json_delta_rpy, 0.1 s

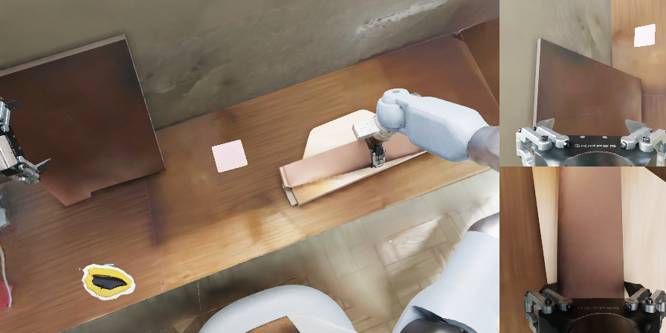R 447 -477 39, 0 -1 -100, 100 -6 0, 95. L 570 272 536, 56 -23 -80, -82 1 -57, 103. Camera 166 12 1183, 30 -11 -95, -35 -94 0

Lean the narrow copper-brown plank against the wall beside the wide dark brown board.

{"right": {"position": {"x": 4.9, "y": 19.5, "z": 18.9}, "rotation": {"roll": 1.3, "pitch": -1.4, "yaw": -4.6}, "grip": 0.53}, "left": {"grip": 1.00}}
